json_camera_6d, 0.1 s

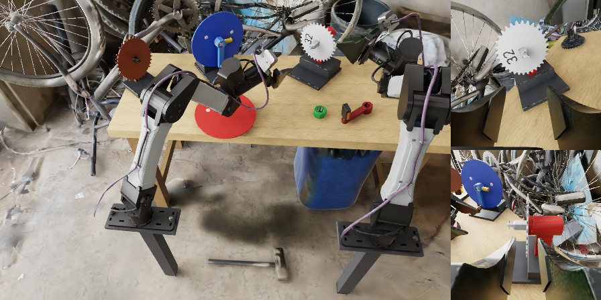R 368 -333 1022, -72 -64 28, 69 -60 41, 31. L 185 -280 1050, 84 -54 3, 53 82 -20, 59. Camera 1332, -6 -62 -78
{"right": {"position": [0.368, -0.333, 1.022], "rotation": [0.093, -0.485, -0.870, 0.688, -0.600, 0.408], "gripper": 0.031}, "left": {"position": [0.185, -0.280, 1.050], "rotation": [-0.078, -0.182, -0.980, 0.530, 0.825, -0.195], "gripper": 0.059}}

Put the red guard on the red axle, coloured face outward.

{"right": {"position": [0.369, -0.333, 1.019], "rotation": [0.100, -0.485, -0.869, 0.692, -0.593, 0.411], "gripper": 0.031}, "left": {"position": [0.185, -0.280, 1.050], "rotation": [-0.078, -0.182, -0.980, 0.531, 0.825, -0.195], "gripper": 0.060}}
